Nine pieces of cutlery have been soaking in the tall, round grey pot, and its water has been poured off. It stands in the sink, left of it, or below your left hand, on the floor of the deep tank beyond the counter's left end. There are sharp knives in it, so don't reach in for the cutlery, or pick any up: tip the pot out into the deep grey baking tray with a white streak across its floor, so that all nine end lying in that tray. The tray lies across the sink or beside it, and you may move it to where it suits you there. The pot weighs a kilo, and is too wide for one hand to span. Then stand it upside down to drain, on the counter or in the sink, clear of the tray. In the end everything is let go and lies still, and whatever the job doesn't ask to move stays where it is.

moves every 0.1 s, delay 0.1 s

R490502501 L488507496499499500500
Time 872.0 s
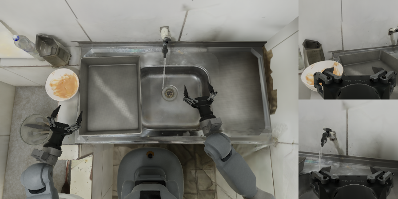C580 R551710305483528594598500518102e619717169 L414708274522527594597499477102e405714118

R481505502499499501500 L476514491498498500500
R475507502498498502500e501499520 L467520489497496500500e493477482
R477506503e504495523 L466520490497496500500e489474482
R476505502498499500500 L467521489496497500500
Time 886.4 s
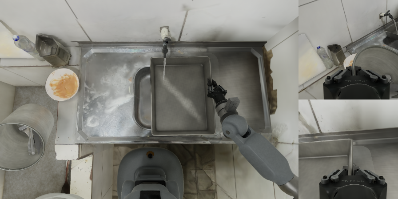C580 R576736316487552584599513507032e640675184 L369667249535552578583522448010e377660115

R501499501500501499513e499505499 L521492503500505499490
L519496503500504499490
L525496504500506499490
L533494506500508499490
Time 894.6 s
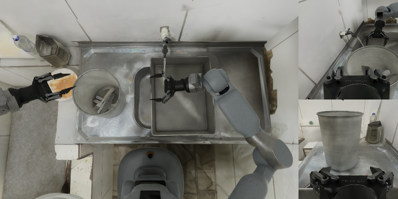C580 R496714295408539498498500600102e616689225 L427671291570553549546520413049e359656172

R483503498500495500500 L485503472503500495525
R481504497500494500500 L481504471502499495517
R481504498500494500500 L485513476500501495531
R480503498500494500500 L490523479499503494528
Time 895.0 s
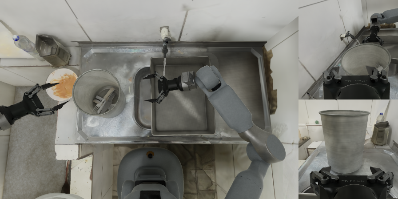C580 R488715294408539490489500599102e609690230 L419673279573545551548520414082e360665157

R480503498500494500500 L491528482498503494519
R483503498500495500500 L494532489497503495505
R485503499500496500500 L500534496497504496500
R485503499500496500500 L502537498496504496500
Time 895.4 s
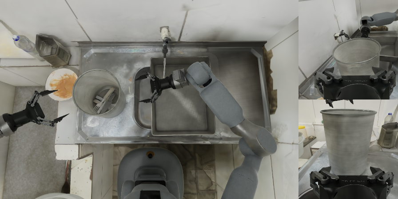C580 R481717293410539483482500598102e603690236 L418686274579540545544514411101e361666153

R485503498500496500500 L503536501496504497500
R486503498500497500500 L504536503496505498500
R487502499500497500500 L505535504496505498500
R488502498 L505536505496505498500
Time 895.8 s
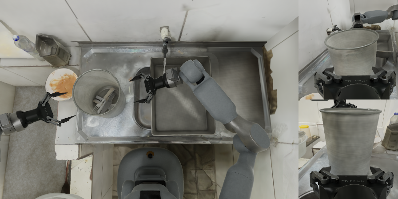C580 R475718292410539479477500597102e598691239 L420698274584539538538509408101e360663157

R489502499500498500500 L504533505496504498500
R491502499 L502528505496503499500
R493501500500499500500 L501522504497502499500
R496500500 L501514503
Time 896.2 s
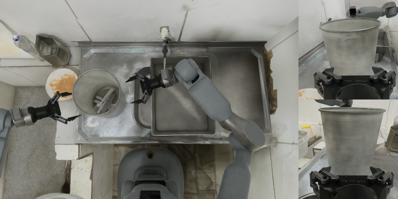C580 R471719291411539477475500597102e594691240 L422710276587539531532504405101e359658167

R497500500 L500512502498501500500
R497501500500499500500 L501510502498502500500
R496501500e498494504 L502510501
R497500500e499494503 L501509501499501499500
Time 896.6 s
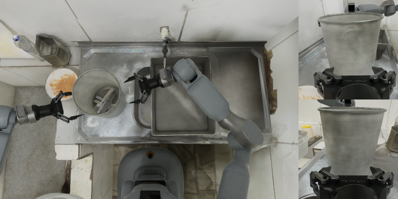C580 R470719291411539476473500596102e593691241 L423714277588539528530502405101e359656172

R498500501 L501508501
R498500501 L500508502499501500500
R498500500 L500508501
R498499500 L501506501499501500500
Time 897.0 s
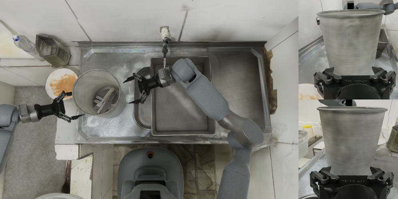C580 R469720291411539475473500596102e593690242 L423718277588539526528500404101e359655175

L500504501
hold
hold
hold
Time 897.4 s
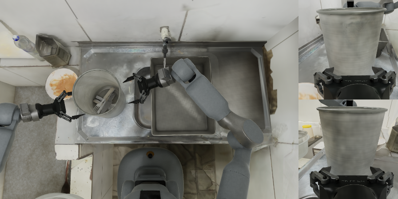C580 R469719291411539476473500596102e592690242 L423719278589539525527500404101e360654177

hold
R497501500 L503501501
R495502500 L505502502
R495503500 L507502503
R495504501 L508503502
R495504501 L508503502
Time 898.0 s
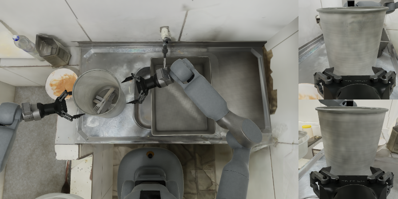C580 R466720291411539476473500596102e591690243 L425720279589539525528500404101e360654178

R496504500 L507502502
R495503500 L507501502
R494503499 L508500501
R493502498 L509500501
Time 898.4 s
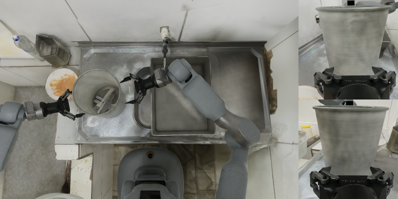C580 R464720291411539476473500596102e590690243 L427720280589539525528500404101e360654180

R494502498 L509500501
R493501497 L509500501
R493501497 L509500501
R491501497 L510499502
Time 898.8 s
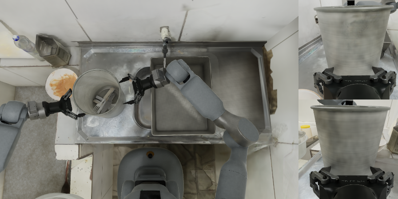C580 R463721290411539476474500597103e589691243 L429721280588539525528500404102e360653181

R500500500 L500500500
hold
hold
hold
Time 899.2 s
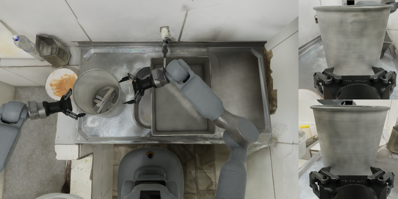C580 R463721291411539476474500597103e589690243 L429721281589539525528500404102e360653181

R497499497 L503499500
R495498495 L506497500
R494498494 L507497500
R493497493500498501494 L508496499501501499494
R492497493500498501494 L509496499501501499494
